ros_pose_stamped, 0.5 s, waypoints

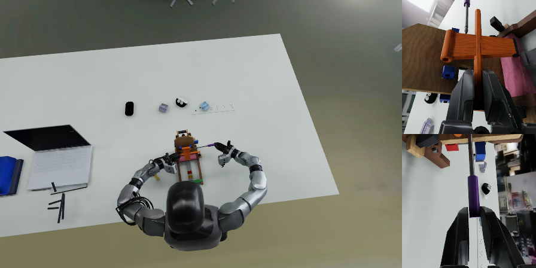R 358 -140 89, 59 75 -32, 45 3 89, 12. L 321 60 78, 47 -83 -29, -60 -6 -80, 9. Camera 24 -35 1083, 38 -3 -93, -7 -100 0
right_pose: {position: {x: 0.3583, y: -0.1397, z: 0.0893}, orientation: {x: 0.392, y: 0.710, z: 0.577, w: 0.094}}
right_gripper: {position: 0.0117}
left_pose: {position: {x: 0.3210, y: 0.0602, z: 0.0781}, orientation: {x: 0.417, y: -0.687, z: 0.595, w: 0.021}}
left_gripper: {position: 0.0087}

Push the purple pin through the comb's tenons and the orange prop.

right_pose: {position: {x: 0.3656, y: -0.1362, z: 0.1038}, orientation: {x: 0.384, y: 0.700, z: 0.593, w: 0.098}}
right_gripper: {position: 0.0000}
left_pose: {position: {x: 0.3276, y: 0.0635, z: 0.0745}, orientation: {x: 0.424, y: -0.686, z: 0.591, w: 0.016}}
left_gripper: {position: 0.0000}
